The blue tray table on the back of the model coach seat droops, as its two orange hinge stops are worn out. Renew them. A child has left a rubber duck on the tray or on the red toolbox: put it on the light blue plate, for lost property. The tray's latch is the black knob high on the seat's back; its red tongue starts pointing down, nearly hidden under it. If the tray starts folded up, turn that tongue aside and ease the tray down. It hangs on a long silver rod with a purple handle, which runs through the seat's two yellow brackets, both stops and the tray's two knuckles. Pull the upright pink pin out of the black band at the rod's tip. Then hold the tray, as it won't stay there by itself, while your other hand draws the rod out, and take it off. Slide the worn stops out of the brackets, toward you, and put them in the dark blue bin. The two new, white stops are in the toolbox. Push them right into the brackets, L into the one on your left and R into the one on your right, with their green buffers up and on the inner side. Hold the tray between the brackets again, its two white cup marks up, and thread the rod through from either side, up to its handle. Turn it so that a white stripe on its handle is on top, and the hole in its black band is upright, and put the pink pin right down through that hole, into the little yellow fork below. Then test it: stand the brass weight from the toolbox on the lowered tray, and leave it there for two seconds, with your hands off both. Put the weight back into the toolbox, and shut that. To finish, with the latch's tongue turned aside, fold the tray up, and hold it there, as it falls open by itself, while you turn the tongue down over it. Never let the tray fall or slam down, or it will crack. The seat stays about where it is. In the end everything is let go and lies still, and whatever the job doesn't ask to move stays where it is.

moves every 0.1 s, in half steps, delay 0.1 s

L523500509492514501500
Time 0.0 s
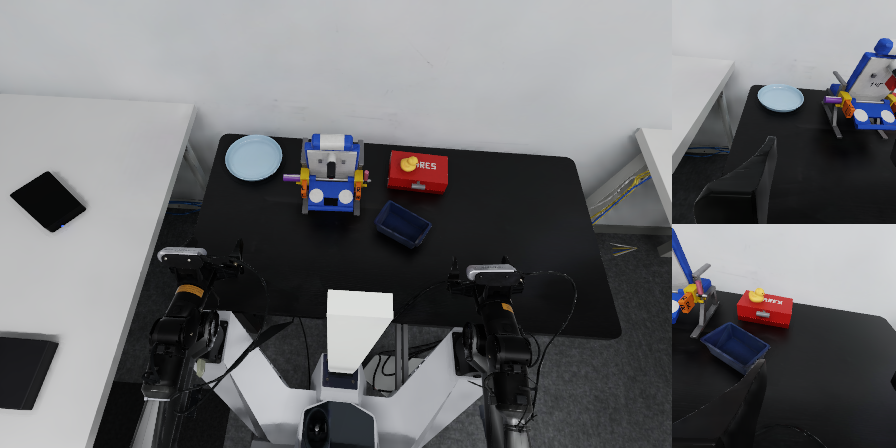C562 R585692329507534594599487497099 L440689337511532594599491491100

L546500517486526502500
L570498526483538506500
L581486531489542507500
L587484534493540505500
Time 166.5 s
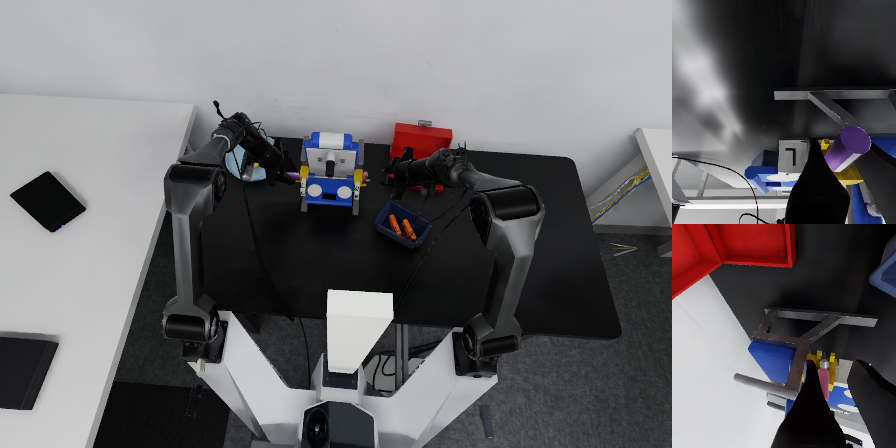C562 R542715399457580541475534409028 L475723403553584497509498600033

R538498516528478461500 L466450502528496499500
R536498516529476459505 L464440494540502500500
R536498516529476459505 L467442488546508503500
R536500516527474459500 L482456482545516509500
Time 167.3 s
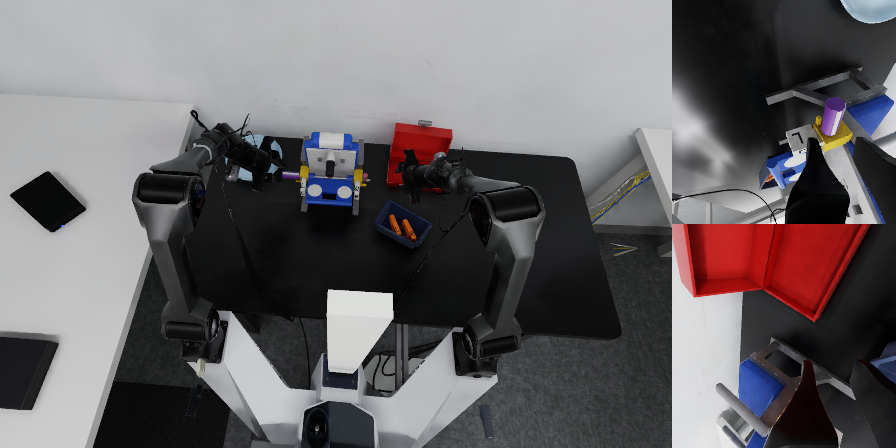C562 R553719402478582553518557420032 L469711398549584523520464591033

R540504516523474458505 L505476476540524520500
R538504516521474458500 L503476476540522522500
R540506516521474458500 L503476476540522522500
R542508517518476460500 L502478478540522522505
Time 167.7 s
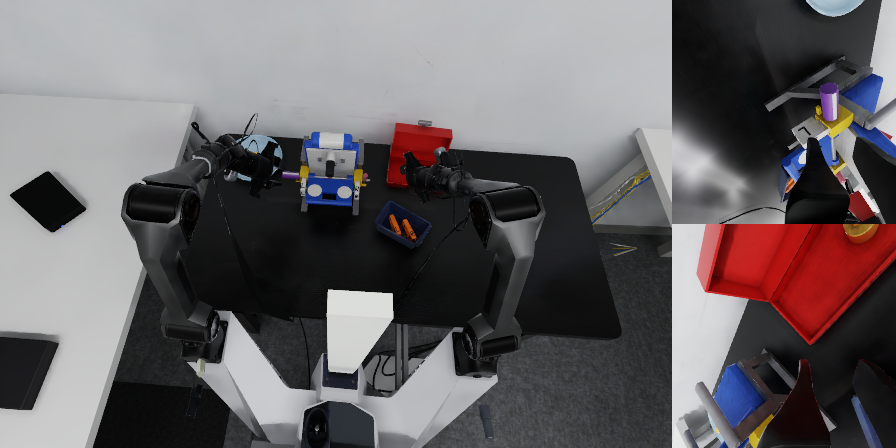C562 R558720403487580559543558431036 L470708393544583534536449578033

R544510517519476458500 L502478478538524524505
R544508517519474458505 L502478478537524526500
R546508517519476456505 L500478478537524526500
R546508517519476458500 L500478478537524528500
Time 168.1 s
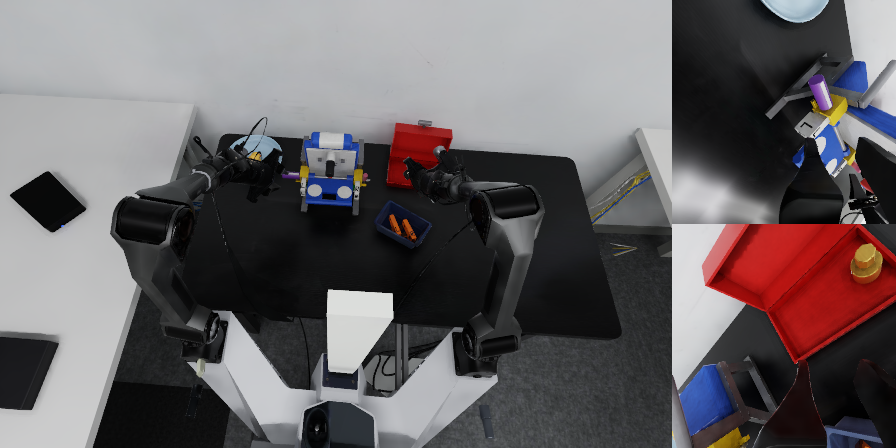C562 R564722405493576565564553445039 L470705389539581545553441561037

R546508517519474458500 L500478478535522528500
R546508517517472458500 L500476478535522528500
R546506519517472458500 L498476478535522530500
R546506519517472458505 L498478478535522530500
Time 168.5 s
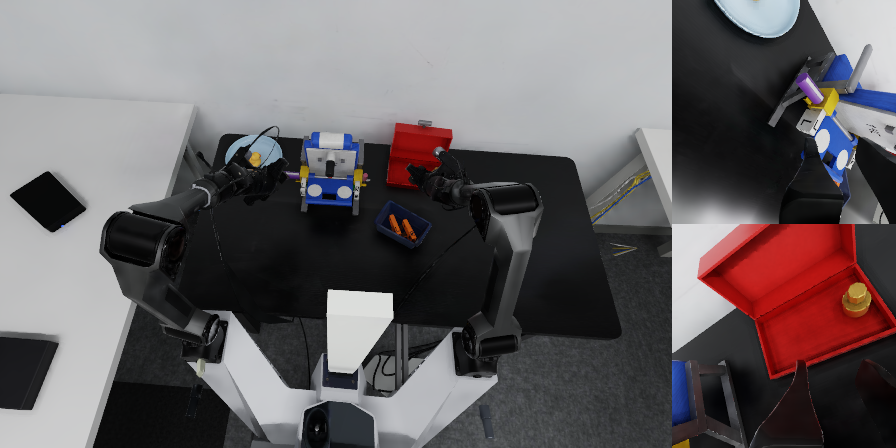C562 R570725406499571570582541459041 L470701385534577555568440542037

R546506517517472458505 L498478478535522530500
R546508517519470458500 L498478478535524532500
R544506517518470460500 L498478480535522532500
R544508519518470460500 L498476480533522532500
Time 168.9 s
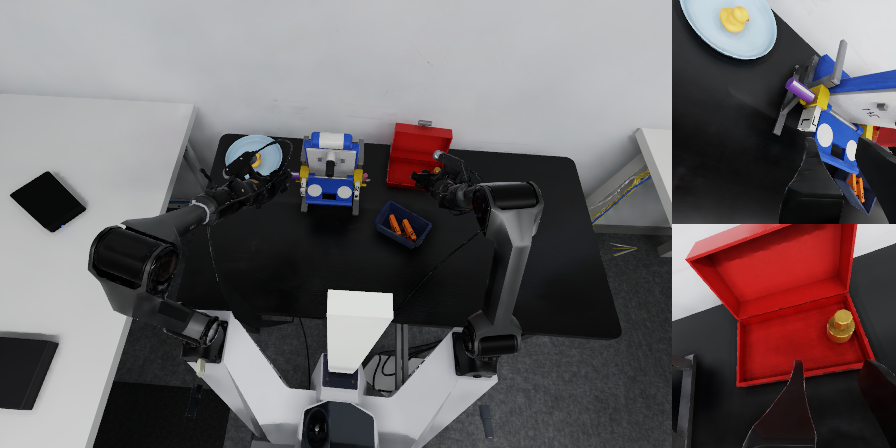C562 R577727408502566575594524476045 L471698381530571564582446522037

R546506519518470460500 L498476478533522534500
R539510528516474466505 L498478480531522534505
R531512534513480473505 L498480482529518529505
R522510539512486481500 L496484485524512523500
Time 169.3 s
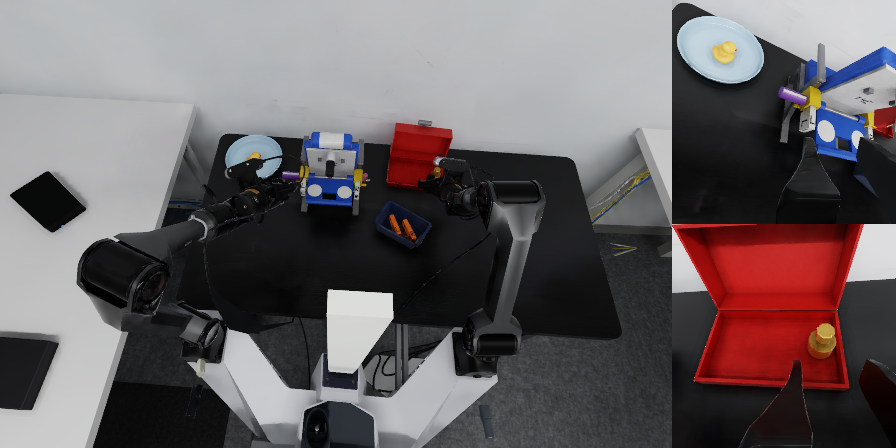C562 R583731410502561580599507492048 L471695377527565571591459503040

R514498536511492487500 L497488492516508516500
R509490525511496491500 L497486490518510520500
R508486519509498495500 L499484488520512522500
R506486515506498497500 L498484486520512522500
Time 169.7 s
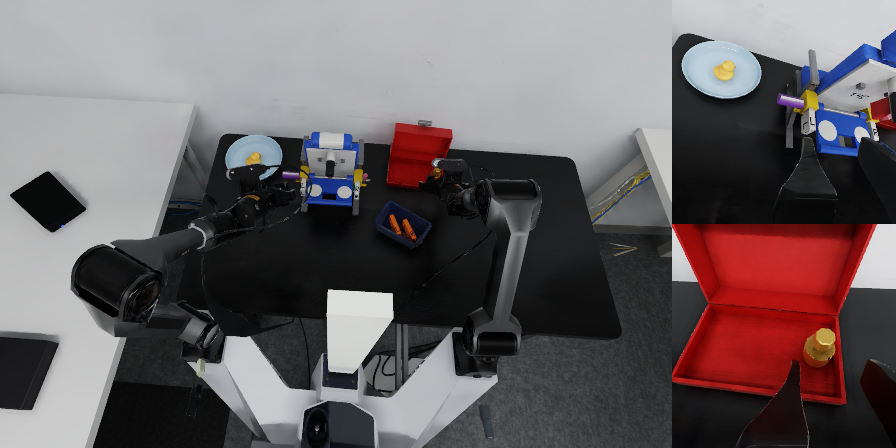C562 R585734413502559581600501497049 L471694375525561575595469493042

R506486515506500499500 L496484485520510520500
R507486513506500499500 L496486485520510520500
R505488511 L496486485520510520500
R503492506 L497486490516508518500
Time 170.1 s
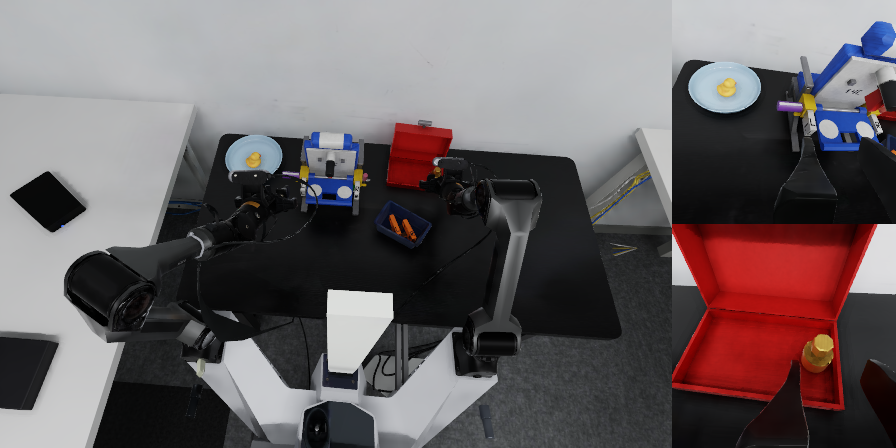C562 R585733414502557582600501497049 L471692373524556579597480485042

R502494504 L497490494511506513500
L496492498507502507500
L496496500
L496496500
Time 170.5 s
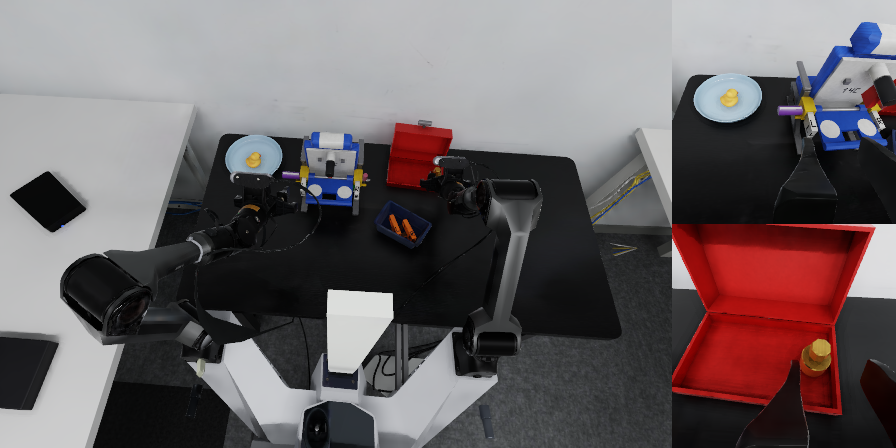C562 R585732415502557582600500497049 L471691372524554581597487480042

L496496500
L496498500
hold
hold
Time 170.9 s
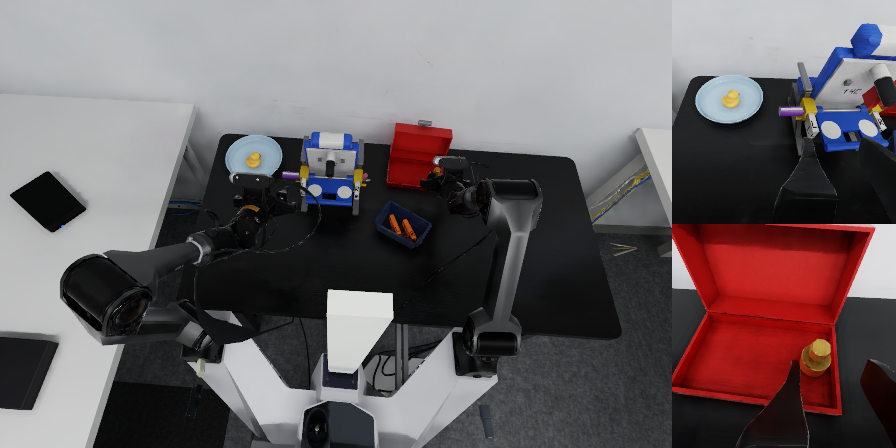C562 R585732415502557582600500497049 L471691372523553582597487481042

hold
hold
hold
hold
R502514522496500500487
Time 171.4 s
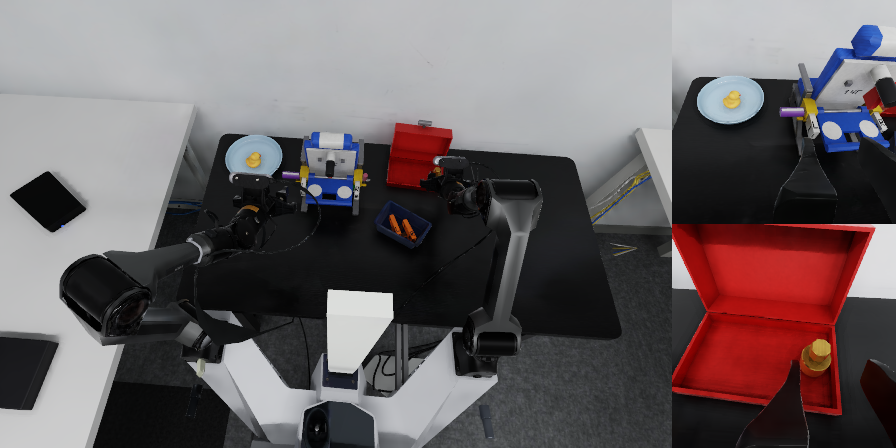C562 R585732415502557582600500497049 L470690372523553582597488481042

R503528545494500501487
R503538547492500501492
R502544534490500501500
R500536516492500501500
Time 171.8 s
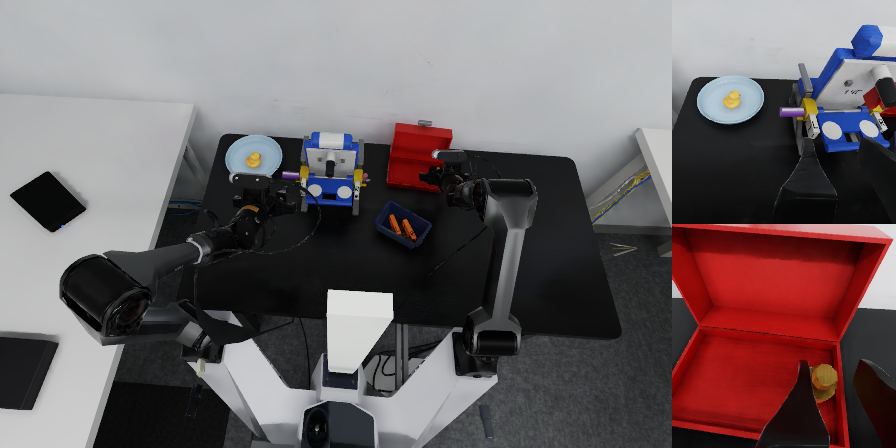C562 R586734422502556583600500498037 L470690372523553582597488481042

R500526502492500501500
R498516496494500501472
R499514494494502501472
R501512494496502502485
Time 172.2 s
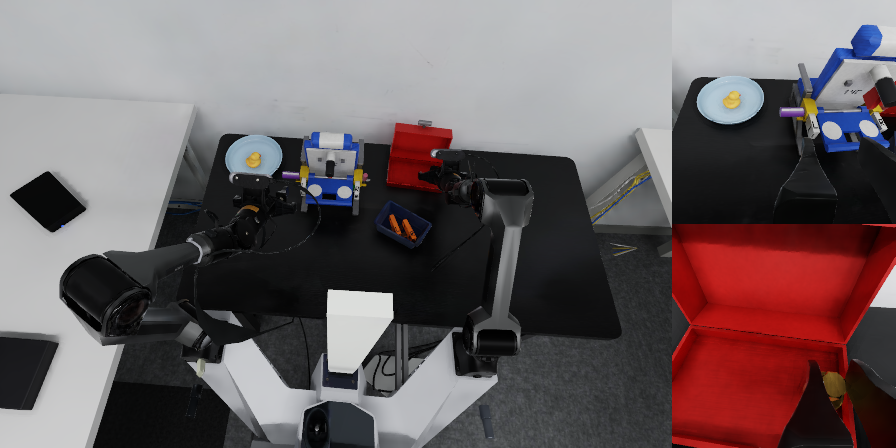C562 R586736424502557582600500498021 L470690372523553582597488481042

R501512494496502502491
R499512494496502502491
R499512494496502502491
R501492494
R501474492
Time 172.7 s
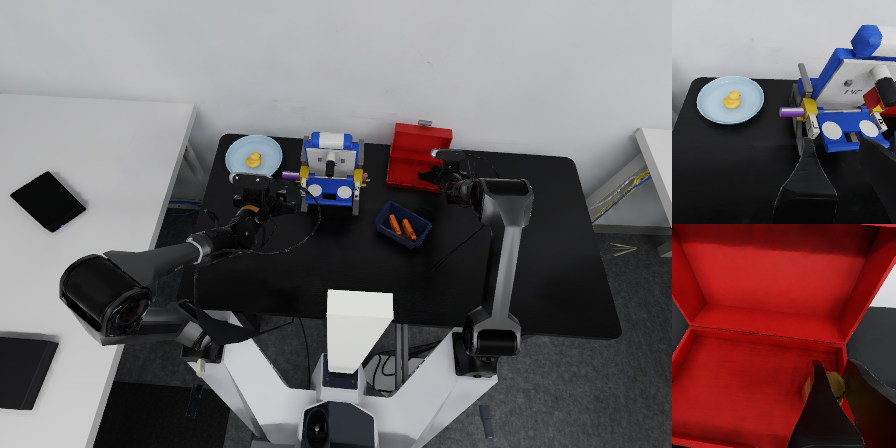C562 R586736424502557582600500498018 L470690372523553582597488481042

R501456492
R501438494
R502442502
R501446512510500499490
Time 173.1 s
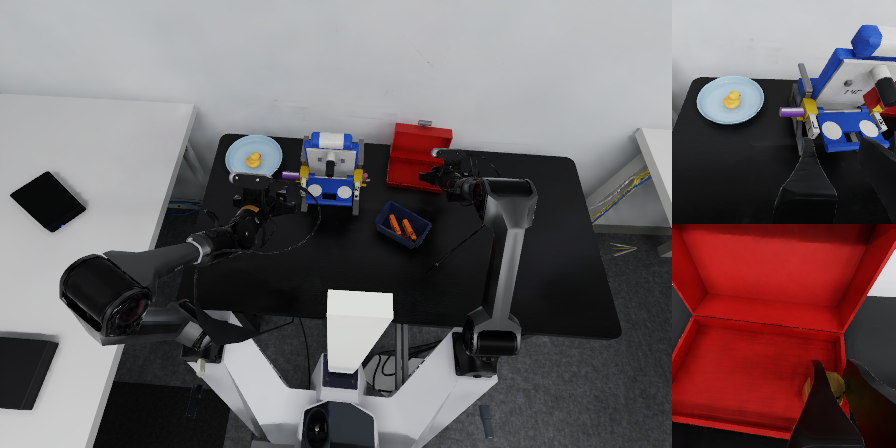C562 R586735421502563578600500498018 L470690372523553582597488481042

R502456514512500499490
R501460512510500499490
R503460512510500499490
R503462512510500499490
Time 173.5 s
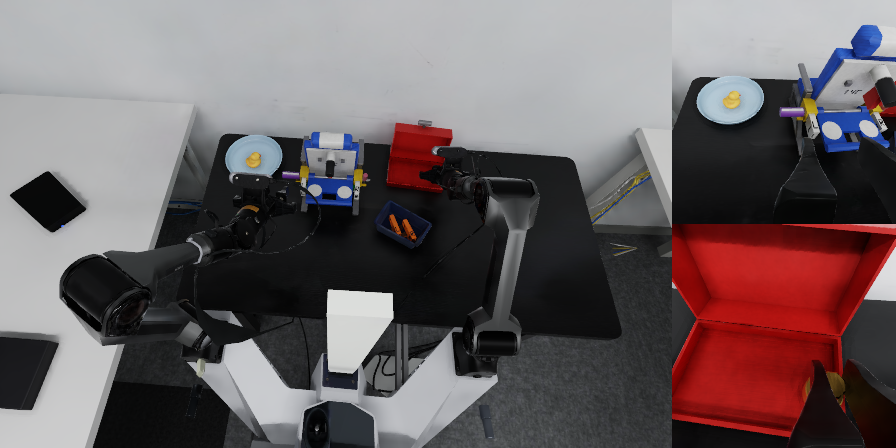C562 R586733421502563578600500498018 L470690372523553582597488481042

R503466512510500501490
R501478508508500501490
R501488506
R500494504
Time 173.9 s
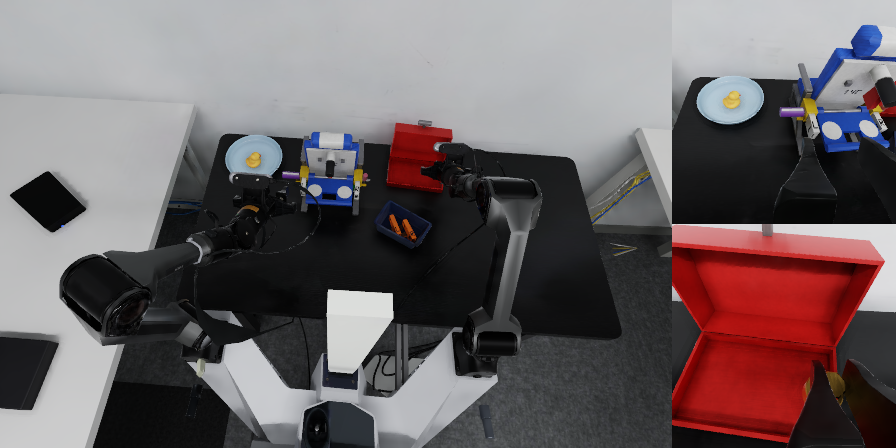C562 R586729422502560580600500497018 L470690372523553582597488481042

hold
hold
hold
R475488487500492500490
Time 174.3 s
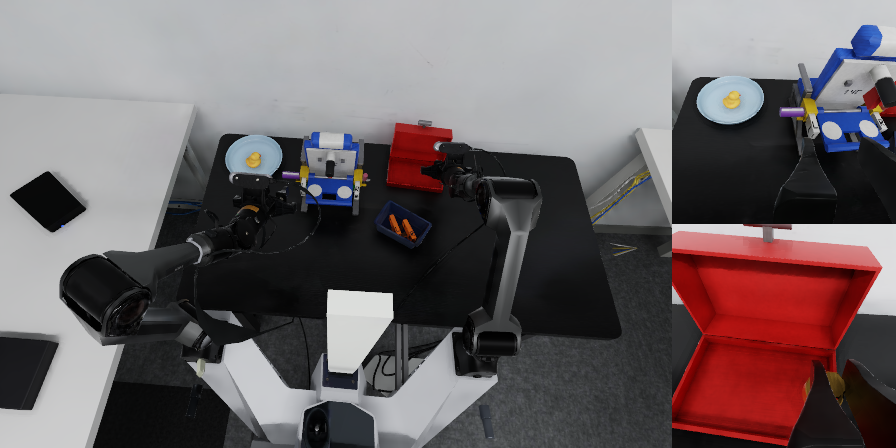C562 R586729423502559580600500497018 L470690372523553582597488481042

R451476472500486500490
R447474472502484500490
R435470471502480500490
R429470466502478500490
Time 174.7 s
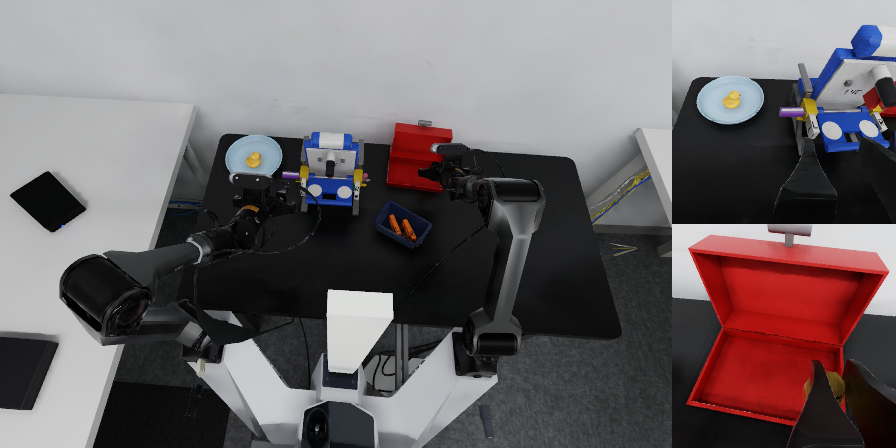C562 R581725419497559580600500503018 L470690372523553582597488481042

R424468459500478500490
R420468455500476502490
R420470455498476502490
R422472455498476502490
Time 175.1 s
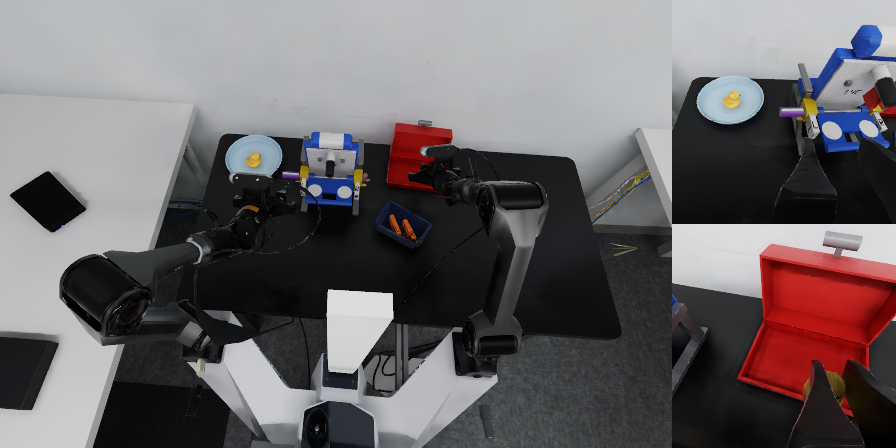C562 R570720412487559580599501515018 L470690372523553582597488481042

R421474453498476500490
R421478451498476500490
R421480449498476500490
R423480449496476500490
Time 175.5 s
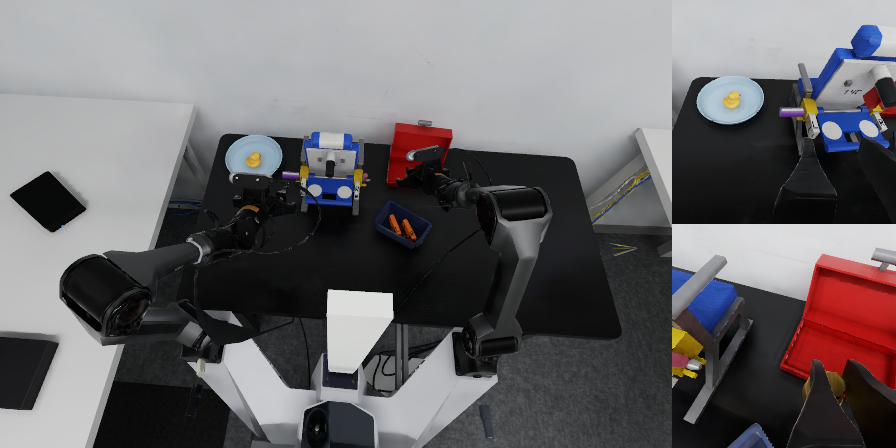C562 R558714405476558578596502528018 L470690372523553582597488481042

R423478451498476500490
R425476452498476500490
R425480450496476500490
R425484450496476500490
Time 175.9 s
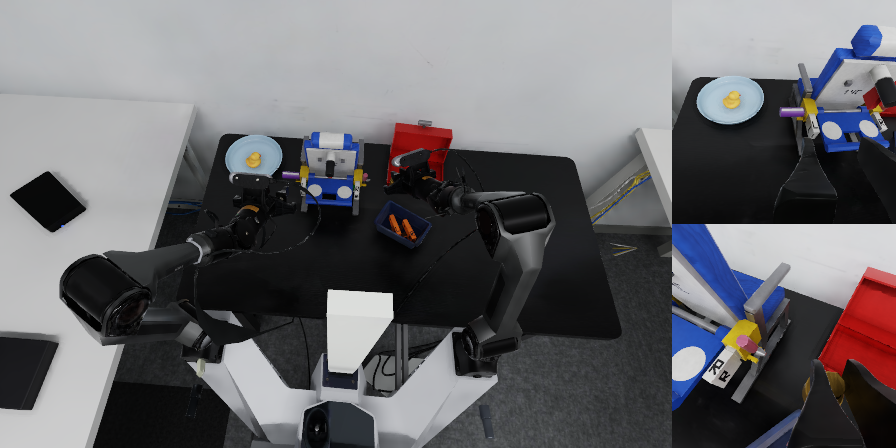C562 R546709398465557574591502541018 L470690372523553582597488481042

R425488450496476498490
R425494448496476498490
R425498448496476498490
R423502447496476500490
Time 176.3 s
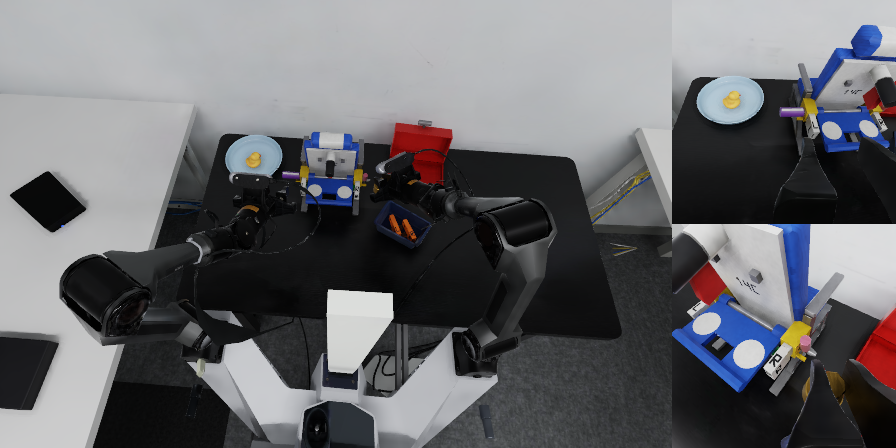C562 R533705390455557568584503554018 L470690372523553582597488481042

R450506464496484498490
R448512480498488498490
R445516492498488498490
R444518500498490498490
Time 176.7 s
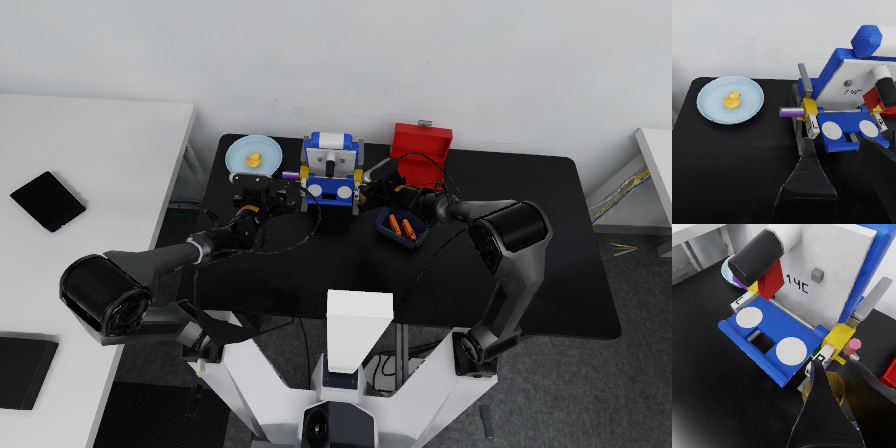C562 R523705385448557563578503562018 L470690372523553582597488481042

R447520502498490498490
R461522510498494498490
R474524515
R480524518
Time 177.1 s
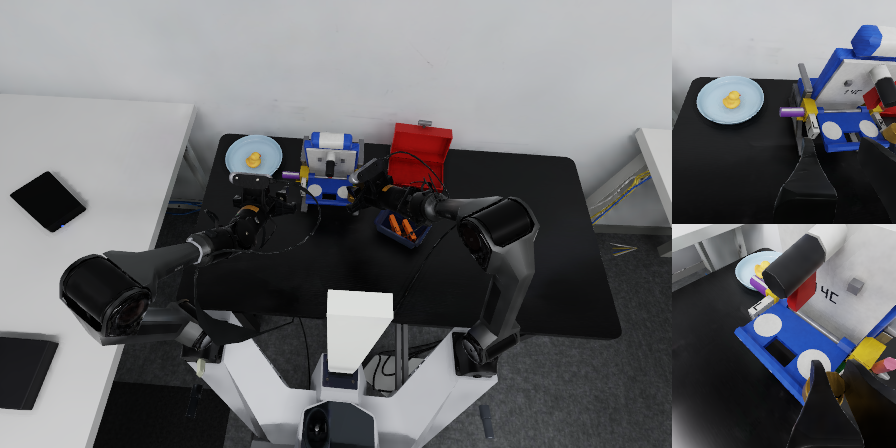C562 R516707385444557560575503566018 L470690372523553582597488481042

R484520516
R484518514
R486518515
R486520515
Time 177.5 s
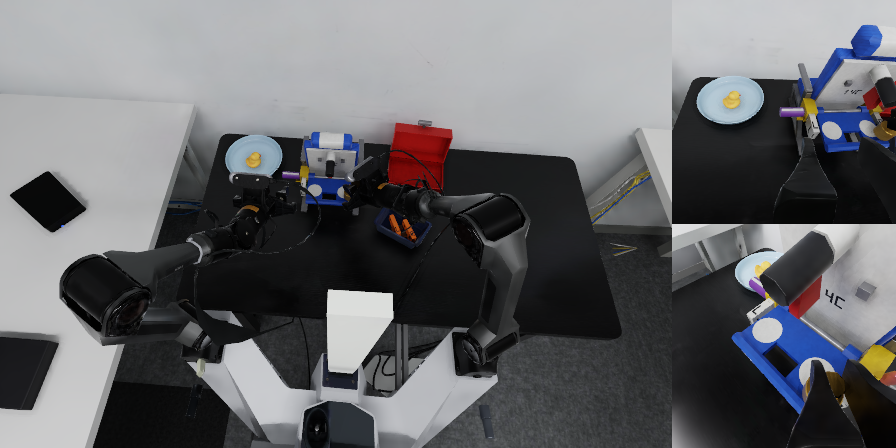C562 R514708388444557560574503567018 L470690372523553582597488481042

R487520513
R491518509
R495514506
R498512504
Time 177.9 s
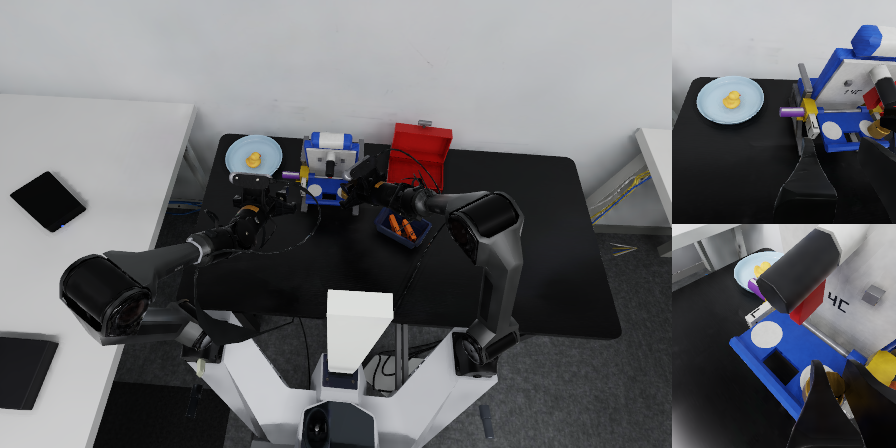C562 R512709389444557560574503567018 L470690372523553582597488481042

R498512502
R498512502
R498512502
R498510502
R500508500
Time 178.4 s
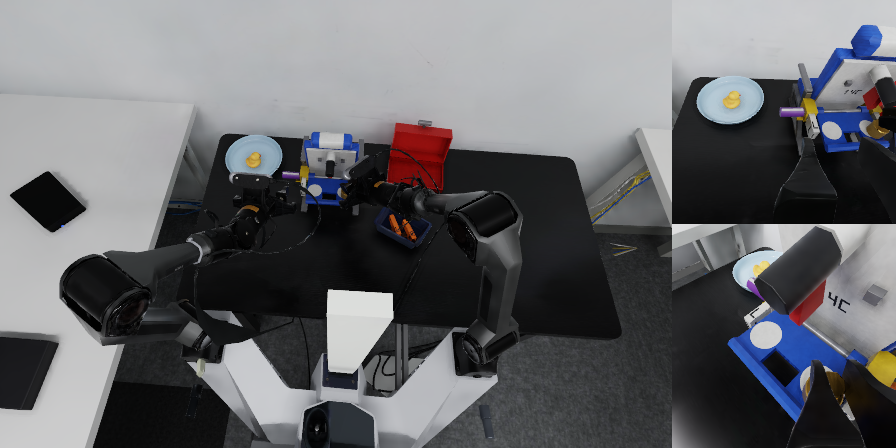C562 R512710390444557560575503566018 L470690372523553582597488481042

R500508500
R500508498
R502508498
R502508498
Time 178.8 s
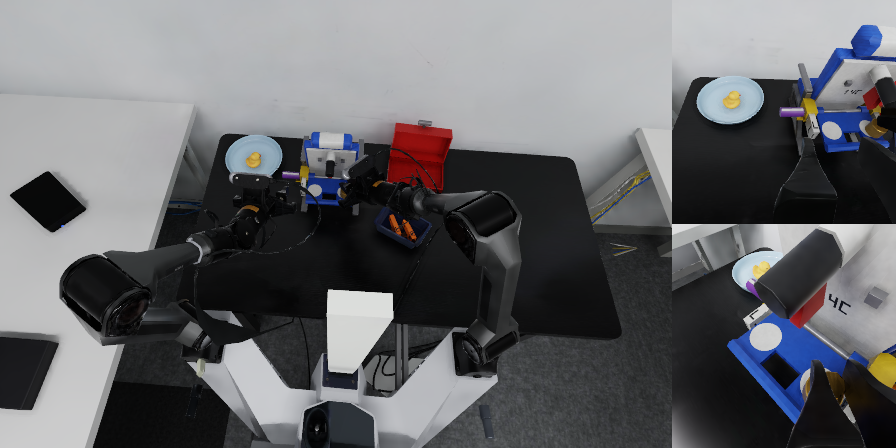C562 R512710390444557560575503566018 L470690372523553582597488481042

R502508498
R502506498
R502506498
R502506498
R502506498
R502506498
R502506498
R502504498
R502504498
R500504498
R502504498
R500504498
R500504498
R502504498
R500504498
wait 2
R500506500500502498490
R498510502500502496490
R498510500
R500510500
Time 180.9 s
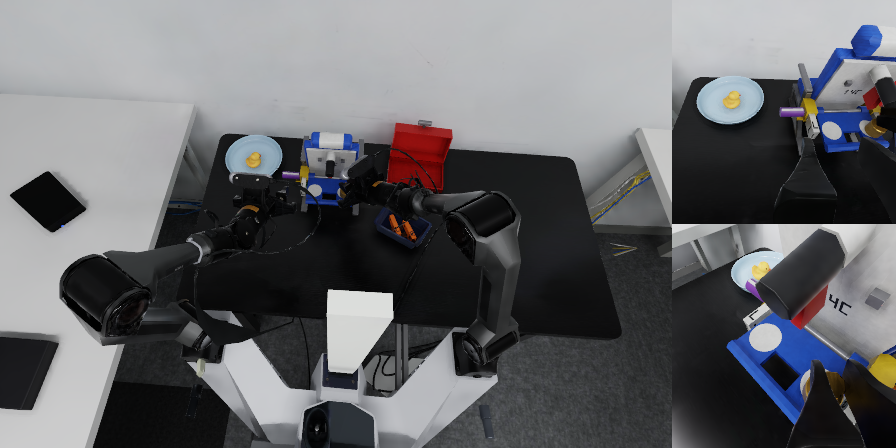C562 R511710390445557561575502566018 L470690372523553582597488481042

R502510500498500498517
R502508500498500498517
R502506500498500498511
R498488504
